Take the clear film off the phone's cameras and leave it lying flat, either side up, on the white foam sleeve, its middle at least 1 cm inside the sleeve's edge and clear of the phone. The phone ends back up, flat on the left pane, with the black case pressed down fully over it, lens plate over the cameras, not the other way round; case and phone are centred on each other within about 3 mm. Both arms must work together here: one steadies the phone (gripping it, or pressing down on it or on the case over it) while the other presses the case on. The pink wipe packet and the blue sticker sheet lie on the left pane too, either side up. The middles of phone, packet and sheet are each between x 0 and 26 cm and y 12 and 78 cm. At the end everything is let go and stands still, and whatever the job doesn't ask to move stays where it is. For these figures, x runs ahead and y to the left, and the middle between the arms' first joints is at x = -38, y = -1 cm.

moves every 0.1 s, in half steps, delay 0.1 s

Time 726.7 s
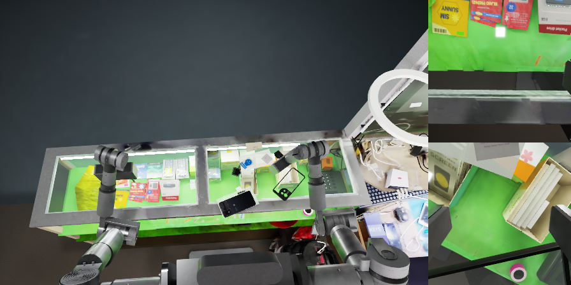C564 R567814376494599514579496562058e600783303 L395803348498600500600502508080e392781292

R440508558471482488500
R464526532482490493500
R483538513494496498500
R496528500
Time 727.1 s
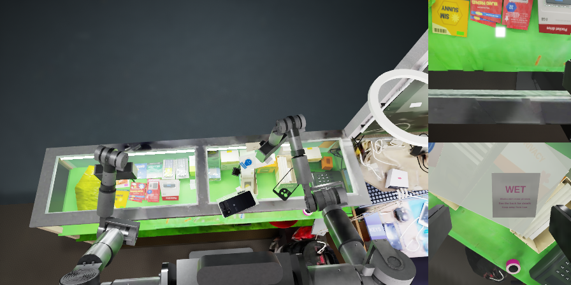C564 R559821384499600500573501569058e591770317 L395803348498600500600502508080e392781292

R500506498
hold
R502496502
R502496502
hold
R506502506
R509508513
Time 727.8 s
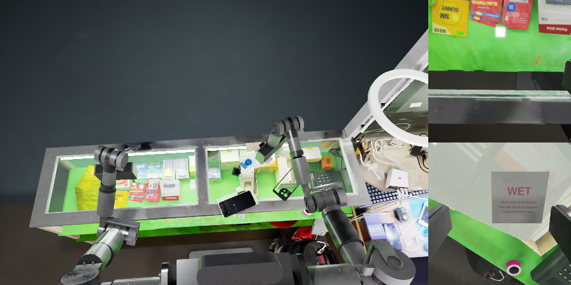C564 R559822384499600500572501569058e591771316 L395803348498600500600502508080e392781292

R509510513
R507512510
R507512508
R507512508
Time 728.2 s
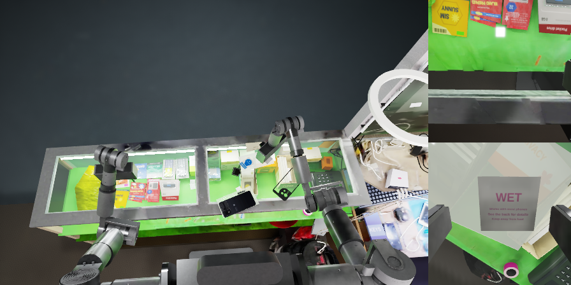C564 R561825386500600500572500569058e592770317 L395803348498600500600502508080e392781292

R504516504
R502520498
R500520498
R498518498
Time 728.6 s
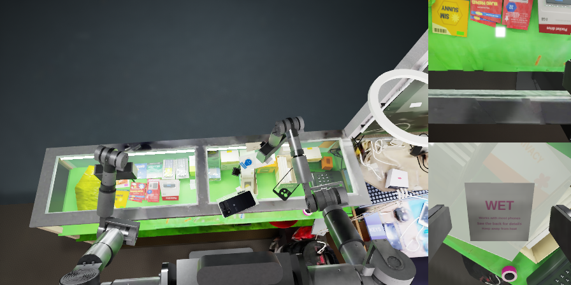C564 R561827387499600500573500569058e592771316 L395803348498600500600502508080e392781292

R498508498e488502495
Re488500497
R496500500
hold
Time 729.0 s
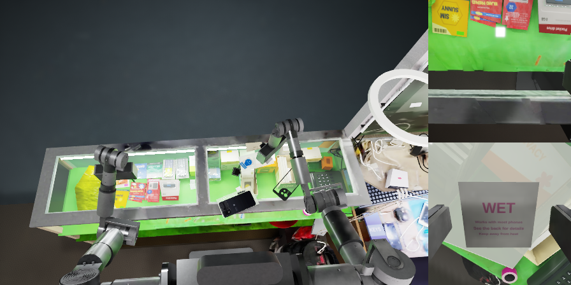C564 R561829387500600500573500569058e591771316 L395803348498600500600502508080e392781292

hold
hold
R500502500500500500490
R500506500500500500490
R500506500500500500484
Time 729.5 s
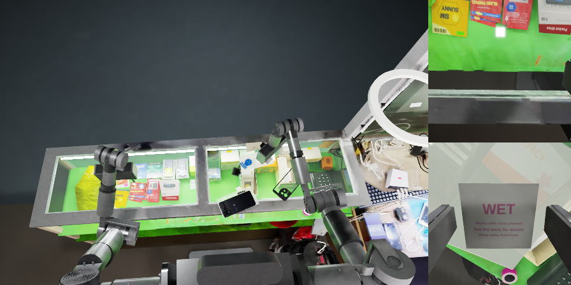C564 R561829387500600500573500569050e591771316 L395803348498600500600502508080e392781292

R500502498500500500486
R500502498500500500493
R500502500500500500495
hold
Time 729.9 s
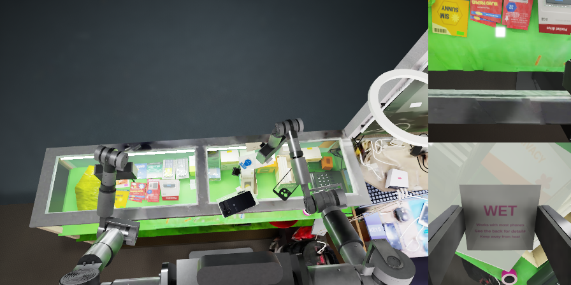C564 R561829387499600500573500569041e591771316 L395803348498600500600502508080e392781292

hold
R500492502500500500506
R500484502
R500478502
R500474502
R500470504
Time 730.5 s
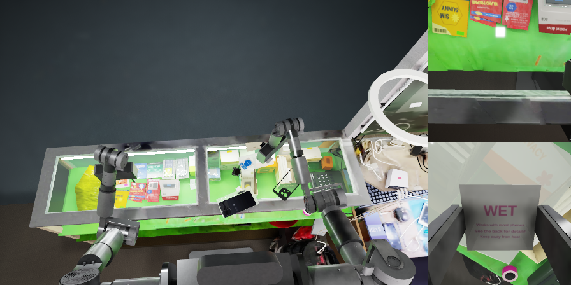C564 R561825386500600500572500569041e591770316 L395803348498600500600502508080e392781292

R500466504
R500478502
R500494502
R500500502
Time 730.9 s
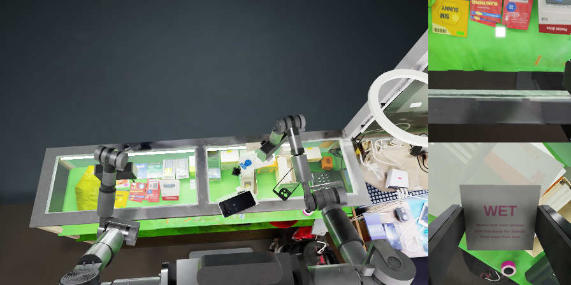C564 R561822387500600500572500569041e590769317 L395803348498600500600502508080e392781292

hold
R470488492
R443476482502498502500
R405478474511490515500
R380486466517484523500
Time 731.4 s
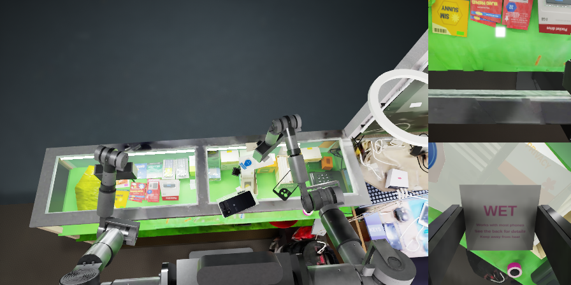C564 R550817385495600504571501571041e586771314 L395803348498600500600502508080e392781292

R373498456516482525500
R373496456518482525500
R373498454518482527500
R373498454518482527500
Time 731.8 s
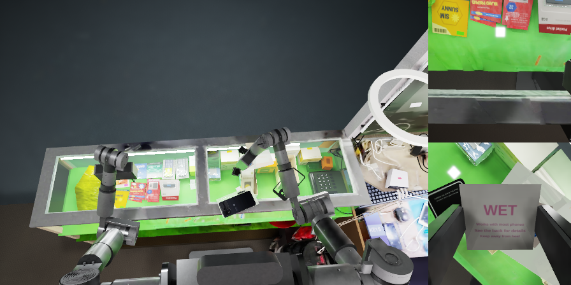C564 R524816377475595516561503579041e579778303 L395803348498600500600502508080e392781292

R379500452516482525500
R377498452516482525500e491528453
R377500456517484523500e494522464
R380506460517484519500
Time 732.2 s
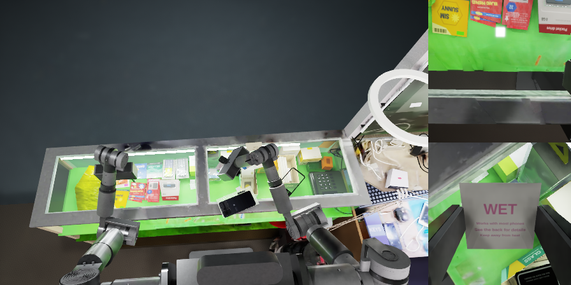C564 R497815368455586524549501587041e573783293 L395803348498600500600502508080e392781292

R376508470509488513500
R373506480503494508500
R381508486502496504500e459468521
R394518489e466464530
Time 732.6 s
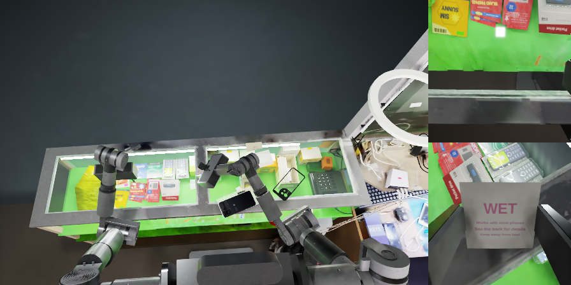C564 R471817363447581525545502589041e566782290 L395803348498600500600502508080e392781292

R442532496
R474546494
R494540496
R504530500e523506515
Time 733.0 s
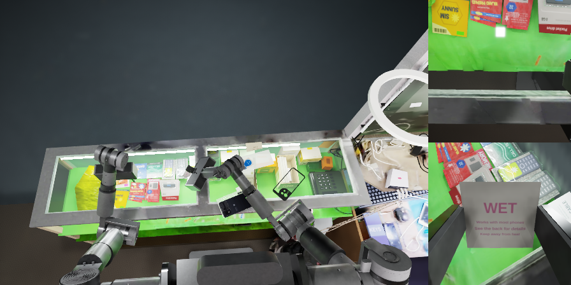C564 R463824363447581525544501590041e563779293 L395803348498600500600502508080e392781292

R502514502500500500515e523502517
R507506508502500498515
R502500502502500500506
hold
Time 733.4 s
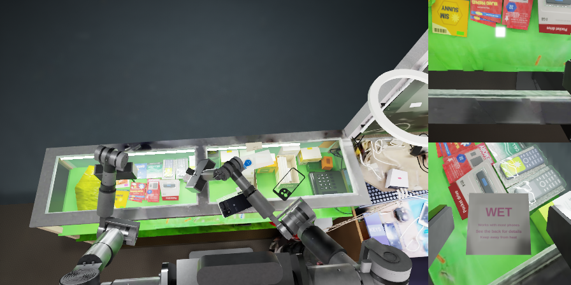C564 R463826362447581525544500590055e565779294 L395803348498600500600502508080e392781292

hold
hold
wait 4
R506464502500498498500
R510430503
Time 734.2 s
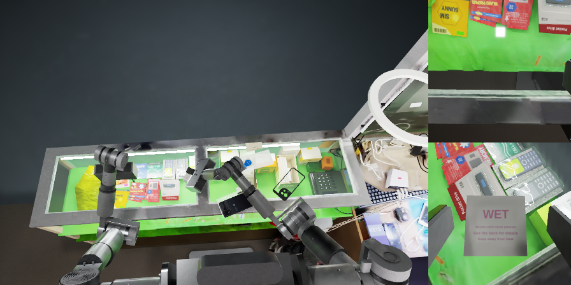C564 R464825361448582524543500590055e566778296 L395803348498600500600502508080e392781292

R553438517501478488500
R597462526502460476500e555464584
R616482541504458472500e565462586
R625494546506456468500
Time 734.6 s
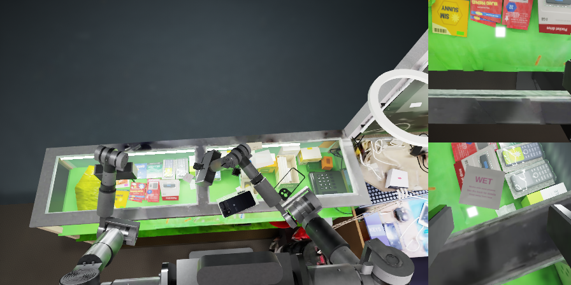C564 R480815365455588513519495598055e572773307 L395803348498600500600502508080e392781292

R626496540504458468500
R622494540504456470500
R620492540504456470500
R622492540504458470500
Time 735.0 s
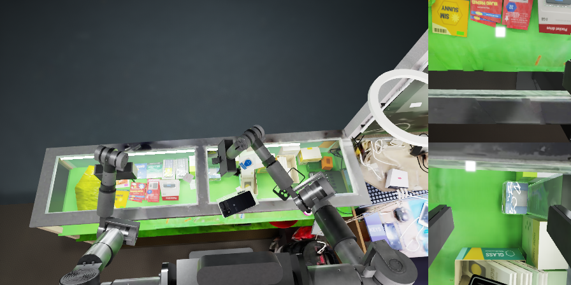C564 R505815372473596502482493598055e582765319 L395803348498600500600502508080e392781292

R618492537504458470500e526470530
R622494538502456470500e524474526
R596506528502464476500
R583520525503472480500
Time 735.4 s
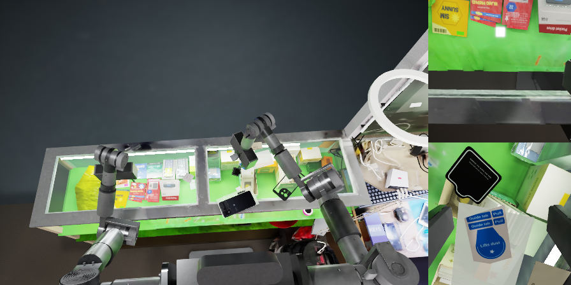C564 R529814379494600500451497587055e588760325 L395803348498600500600502508080e392781292

R549538513501484488500
R518550503500496494500
R504534498e487520483
R500512496e487512487
